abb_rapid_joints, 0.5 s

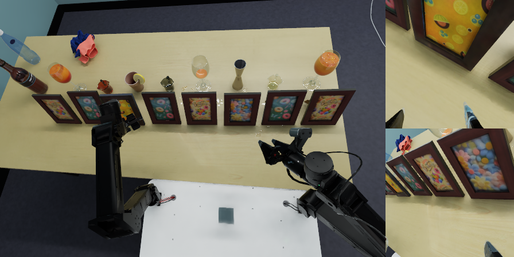R joints 42 29 35 -27 -1 46, 189 -133 224, 68 64 -37, 26 -68 -69, 76. L joints 16 68 65 -59 -10 -12, 263 403 172, 39 30 -87, 51 -86 -6, 52. Camera -14 11 943, 33 14 -93, 5 -99 -13
T_ROB_R: MoveAbsJ [41.8,29.2,35.4,-27.0,-1.1,46.1], vmax, fine, tool0;
T_ROB_R: g_MoveTo 75.6;
T_ROB_L: MoveAbsJ [15.5,67.6,64.8,-58.9,-10.1,-12.4], vmax, fine, tool0;
T_ROB_L: g_MoveTo 51.6;

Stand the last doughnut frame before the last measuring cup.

T_ROB_R: g_MoveTo 75.1;
T_ROB_L: MoveAbsJ [10.5,56.9,56.3,-57.6,-3.5,-3.6], vmax, fine, tool0;
T_ROB_L: g_MoveTo 51.3;
